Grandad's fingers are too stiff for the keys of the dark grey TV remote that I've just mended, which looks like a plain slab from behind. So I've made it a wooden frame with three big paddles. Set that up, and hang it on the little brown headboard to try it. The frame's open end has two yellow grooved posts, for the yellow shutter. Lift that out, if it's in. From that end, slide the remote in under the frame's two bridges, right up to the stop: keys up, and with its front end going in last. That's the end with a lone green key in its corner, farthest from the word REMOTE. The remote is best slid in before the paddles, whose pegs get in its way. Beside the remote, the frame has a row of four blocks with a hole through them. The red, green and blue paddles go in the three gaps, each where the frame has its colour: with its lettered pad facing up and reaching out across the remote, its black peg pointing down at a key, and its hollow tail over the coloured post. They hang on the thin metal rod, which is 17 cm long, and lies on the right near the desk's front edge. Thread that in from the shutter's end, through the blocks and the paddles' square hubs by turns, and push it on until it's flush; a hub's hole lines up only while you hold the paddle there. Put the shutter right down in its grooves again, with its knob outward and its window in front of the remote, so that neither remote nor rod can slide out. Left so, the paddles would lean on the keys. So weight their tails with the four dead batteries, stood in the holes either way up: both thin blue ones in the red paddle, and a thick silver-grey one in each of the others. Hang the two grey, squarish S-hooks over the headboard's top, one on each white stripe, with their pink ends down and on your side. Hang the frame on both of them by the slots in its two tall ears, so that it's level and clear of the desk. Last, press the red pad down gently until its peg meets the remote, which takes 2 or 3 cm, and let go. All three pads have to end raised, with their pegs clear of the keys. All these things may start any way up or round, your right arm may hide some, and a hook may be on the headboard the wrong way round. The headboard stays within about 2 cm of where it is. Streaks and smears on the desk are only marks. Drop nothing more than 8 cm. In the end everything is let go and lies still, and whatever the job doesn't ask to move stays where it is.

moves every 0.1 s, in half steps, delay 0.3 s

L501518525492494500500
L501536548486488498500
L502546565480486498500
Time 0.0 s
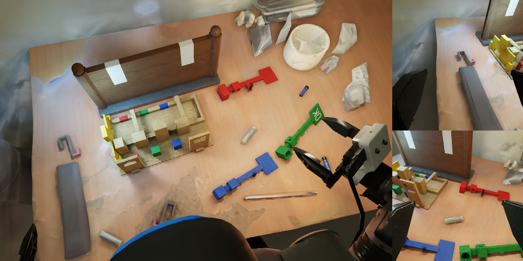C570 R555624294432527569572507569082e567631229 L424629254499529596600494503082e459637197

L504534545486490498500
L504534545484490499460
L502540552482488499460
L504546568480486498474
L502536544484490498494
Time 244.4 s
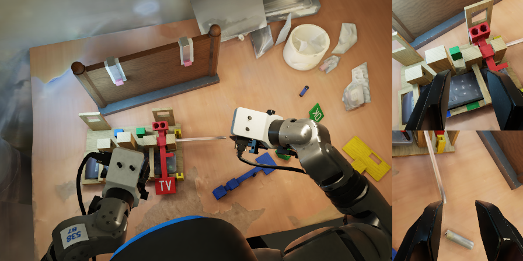C570 R524645304438571534523475594030e577620253 L474639287510559580596516476035e446628225

R557506491490524507500 L485478487499520510500
R563518483488526507500 L481476480500520515500
R566522479488526505500 L475476478501520517500e472446465
R562524480492526506500 L480476474501520517500e475446457
R561532476492526506500 L487478471502520513500
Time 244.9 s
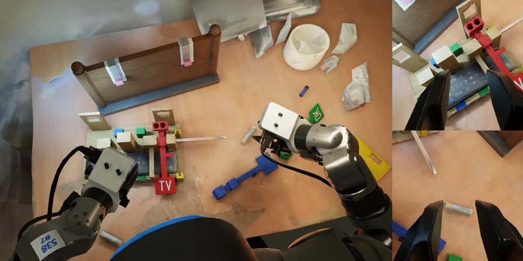C570 R539646302443572540545486588030e579620243 L470635283523565573585523453035e437616221

R562536472490524506500 L494482469502522513500
R547524482493516502500 L490482485506512510500
R539520486495512503500 L488480490506510510500
R535520485495512503500 L486482490506508508500
R537522481493514502500 L484484489506506510500
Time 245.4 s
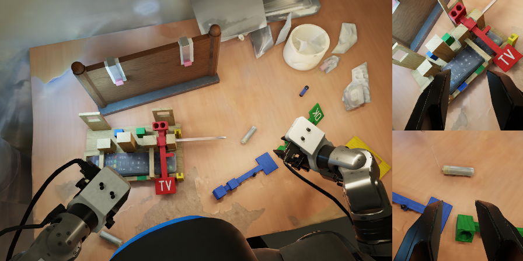C570 R551653296447572545560494580030e578621232 L469633274529569566572530438035e433607213

R532516484495512503500 L487482496506504508500
R527514487496508501500 L485482500506502508500e500466477
R522512488496506501500 L484486499505500505500e500466477
R520510489496506501500 L487488501505500504500
R517510490496506501500 L490488506505500504500
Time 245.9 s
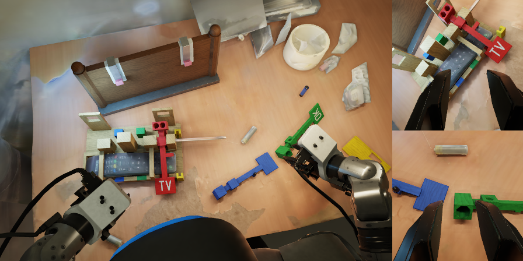C570 R556656294449572547566498575030e577621228 L470632270531571564566532432035e432603208

R517508490496506499500 L485486508507500506500
R517508490496506499500 L484488506507498506500
R517508490496506501500 L482488505505498505500
R515508490 L483486508507498506500e503472488
R513506491 L483488510507496506500e503476490
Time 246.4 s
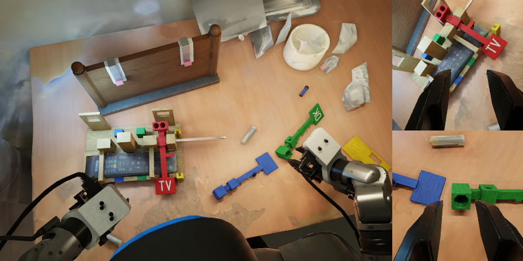C570 R558658293450572547568499573030e577621226 L470631268533571562563533429035e432599205

R510504493 L484490512505496504500
R508502494 L486488513506496502500
R508502494 L485492510504494501500
R508502494 L482492512503492503500
R508502494 L482490513505494504500
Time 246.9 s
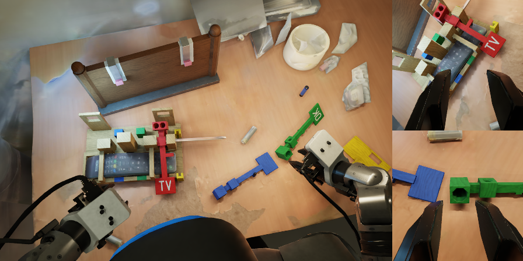C570 R559659292450572548569500572030e577621226 L470631267533571562561534428035e433596203

R508502494 L483494510503494503500
R508502494 L483498508501494502500
R505500495 L482490513505494505500
L482492512505494505500
L481496509503492503500
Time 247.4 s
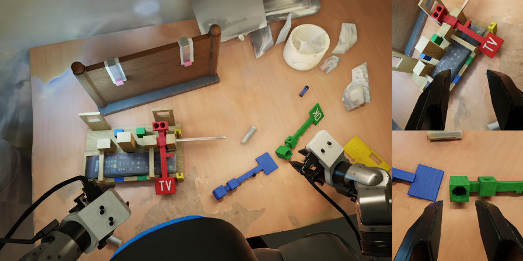C570 R560659292450573548569500572030e577621225 L470631267534571562561534428035e433596203

L483496508501492502500
L482490512505494504500
L485492510503494503500
L483496508501494502500
L484492512503494503500
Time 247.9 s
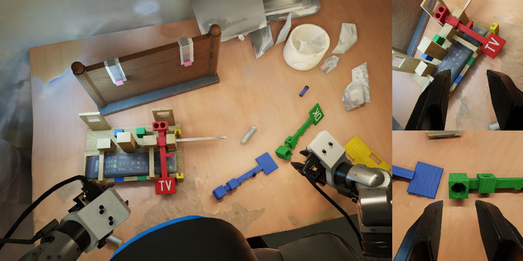C570 R561659292451573548570500572030e577620225 L470630268533571563561535429035e433596203

L483496508501494502500
L483496508501494502500
L483494510501494502500
L484492512503494503500
L483494510503494503500
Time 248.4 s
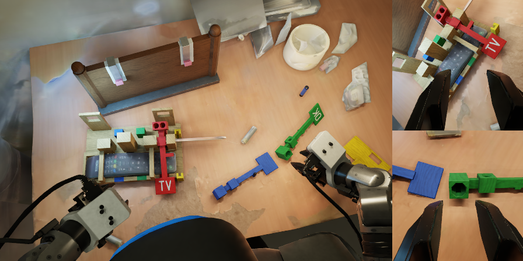C570 R560659291451573547570500572030e577620225 L470631267533571562561534428035e433595203

L483498508501494502500
L483494510503494503500
L484490512505494504500
L483492510503494503500
L482492512503494505500
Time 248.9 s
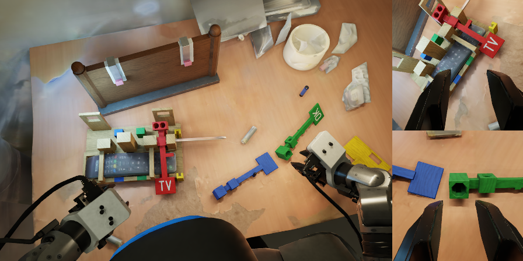C570 R560659291451573547570500572030e577620225 L470631267533571562561534428035e433595203

L483492510503494503500
L483496508501494502500
L483496508501492502500
L484490514505494504500
L483496510501494502500
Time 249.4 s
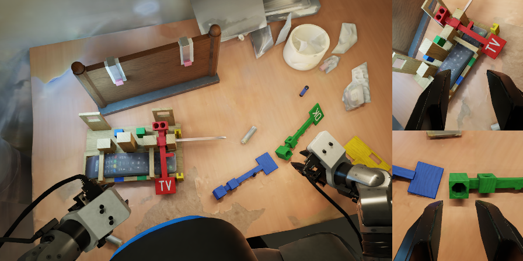C570 R560659291451573547570500572030e577620225 L470631267533571562560535428035e433595203

L483498508501494502500
L483496508501494502500
L483494510503492503500
L482492512503494503500
L483492510503494503500
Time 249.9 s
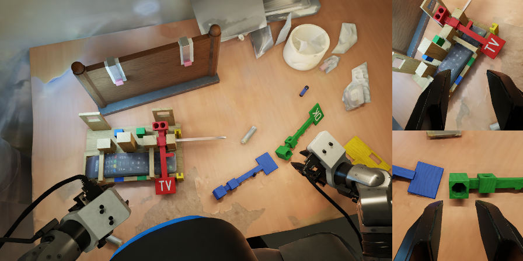C570 R560659291451573547570500572030e577620225 L470630268533571562560534428035e433595203

L483494510503494503500
L482492512503494503500
L482492512505494504500
L482492512503494503500
L482492512505494505500
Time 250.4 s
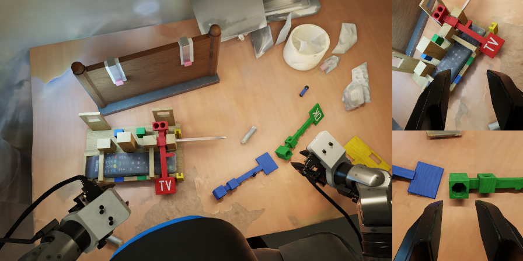C570 R560659291451573547570500572030e577620225 L470631267533571562561534428035e433595203

L482490513505494505500
L483498508501492502500
L483498508501492502500
L483496508501494502500
L485496508501494502500
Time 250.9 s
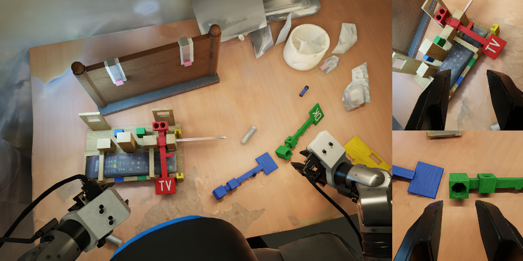C570 R560659291451573547570500572030e577620225 L470630268533570563560535429035e433595203

L485494508501494502500
L483494508503494503500
R493510509501500496500 L484498506501494502500
R487518515 L485492510503494503500
R485524517500500494500 L484488512505496504500
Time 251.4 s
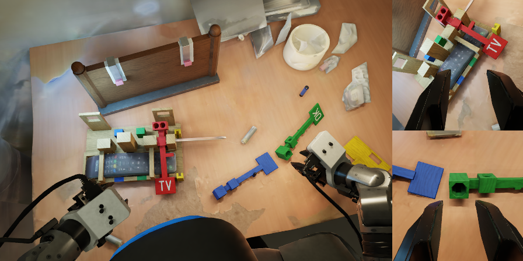C570 R560659291451573547570500572030e577621226 L470631268533571562561535429035e433595203

R491524510 L485496508501494502500
R492522506 L483496510501494502500
R494518507 L482492512503494503500
R494516507 L483498508501494502500
R495514505 L483494510503494503500
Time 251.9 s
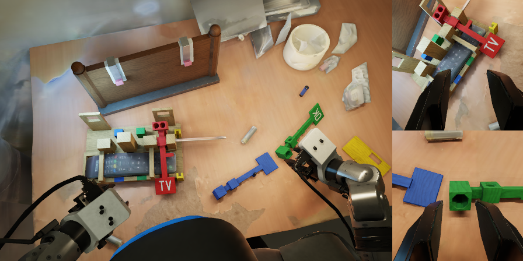C570 R557662294452573548569499572030e576622228 L470630268533570563560535429035e433594202

R495512505 L482492512505494504500
R492512506 L482492512505494505500
R494512507 L482490512505494505500
R495510505 L482492512503494505500
R498506501 L483498508501494502500
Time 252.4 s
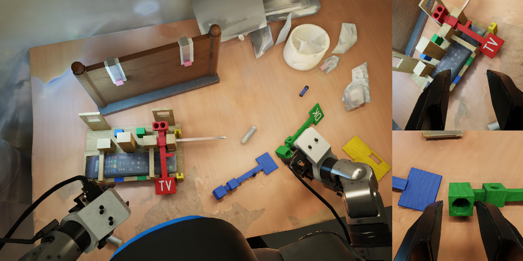C570 R557664295452574547570499572030e575623229 L470631267534571562561534428035e433594202

R498504501 L483498508501494502500
R498502501502498499469 L483496508501494502500
R498502501502498499469 L482490513505494504500
R498502501501500498479 L482490512505494504500
R498504501500500500479 L482492512505492504500
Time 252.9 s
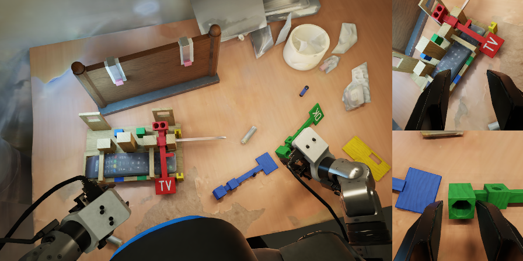C570 R556665295452574547570499572026e575624229 L470631267533571562561534428035e433594202

R498504501500500500479 L482490513505494505500
R498502501 L484492512503494505500
L483496508501494502500
R498502501 L484500506499492502500
R498502501 L485494508501494502500
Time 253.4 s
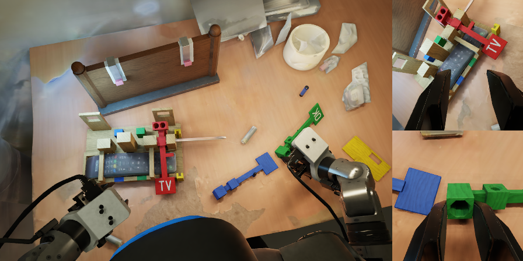C570 R556665296452574547570499572022e575624229 L470630268533570564560537429035e433594203

R498502501 L485492510503494503500
R498502501 L484500504499494502500
R498502501 L483496508501494502500
R498502501 L484490512506494502500
R498502501 L485492510503494503500
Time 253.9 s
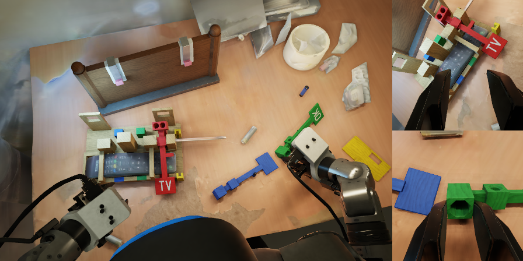C570 R556665296452574547570499572022e575624229 L470631268532571563561535429035e433594203

L484492512503494503500
L482492512503494503500
L482500505499494502500
L483494508503494503500
L484488514505494504500e499506502
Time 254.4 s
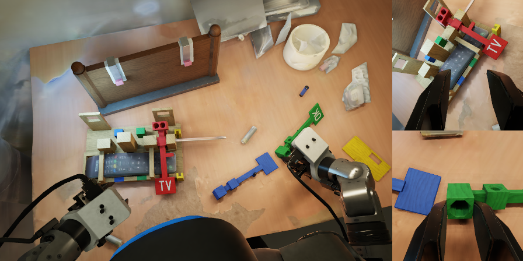C570 R556665296452574547570499572022e575624229 L470630268533571563561535429035e433594203

L482490512505494504500e499506502
L483494510503494503500
L481496509503494505500
L484490514505494505500
L485494510503494503500
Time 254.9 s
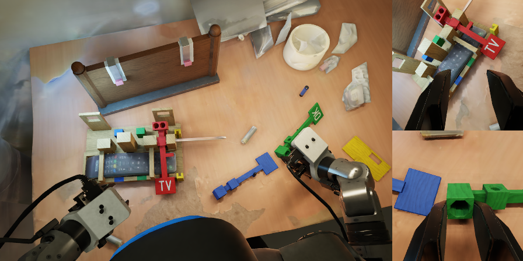C570 R556665296452574547569498572022e575624229 L470631267534571562561533428035e433594203

L485498508501494502500
L486496506501494502500
L485492510503494503500
L485496508501494502500
L485496508501494502500
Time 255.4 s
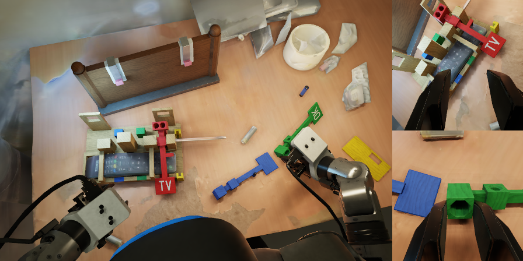C570 R556665296452574548569498572022e575624230 L470630268532571563561536429035e433594203

L485496508501494502500
L483496508502494501500
L485496508502494501500
L485492510504494501500
L482488513505494504500
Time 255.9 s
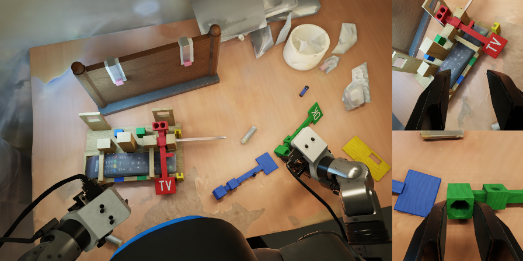C570 R556665296452574548569498572022e575624230 L470630268532571562560535429035e433594203

L482492512503494503500
L482492512505494504500
L482494512503494503500
L482492512505494505500
L482490513505494505500
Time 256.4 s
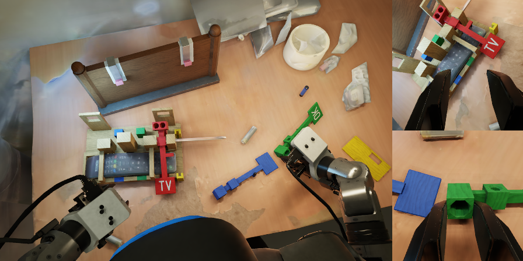C570 R556665296452574548569498572022e575624230 L470631267534571562561534428035e433594203

L481496509503492505500
L483496508501494502500
L483496508501494502500
L483494508503494503500
L482492512503494503500
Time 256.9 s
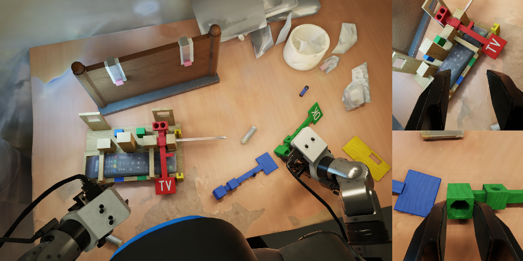C570 R556665296452574548569498572022e575624230 L470630268533571563561535429035e433594203

L482492512505494504500
L484492512505494504500
L483494510503494505500
L482488513505494505500
L483496508501494504500
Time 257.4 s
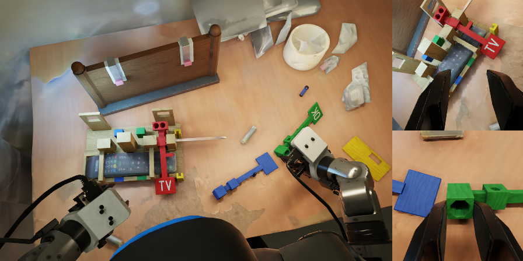C570 R556665296452574548569498572022e575624230 L470631267534571562561534428035e433594202

L483498508501494502500
L483498508501494502500
L483496508501494502500
L482490512505494504500
L482490512505494504500
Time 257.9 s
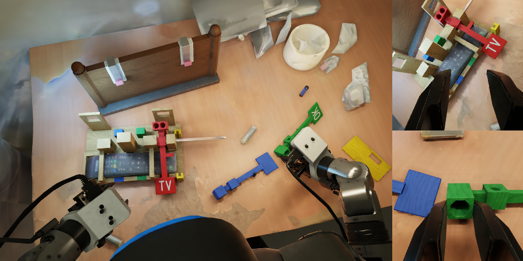C570 R556665296452574548569498572022e575624230 L470631267533571562561534428035e433594203

L482492512503494503500
L482490512505494505500
L482494512503494505500
L483496510501494502500
L483496508501494502500
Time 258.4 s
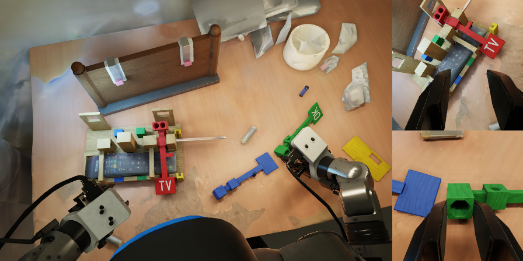C570 R556665296452574548569498572022e575624230 L470630268533571562561535428035e433594202

L483496508501492502500
L484492512505494504500
L485494510503494503500
L486498506501494502500
L485496508501494502500
